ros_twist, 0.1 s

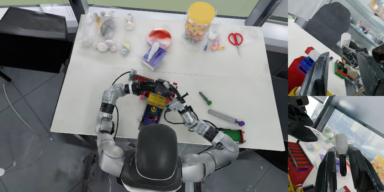R 344 -52 208, 78 60 20, 41 -72 56, 16. L 350 14 200, 17 -97 17, -79 -3 61, 34. Camera -41 37 993, 39 2 -92, 9 -100 2

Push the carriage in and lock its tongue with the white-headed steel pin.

right_twist: {linear: {x: 0.000, y: 0.000, z: 0.000}, angular: {x: 0.00, y: 0.00, z: 0.00}}
right_gripper: {position: 0.000}
left_twist: {linear: {x: 0.003, y: -0.030, z: 0.005}, angular: {x: -0.03, y: 0.00, z: -0.02}}
left_gripper: {position: 0.033}
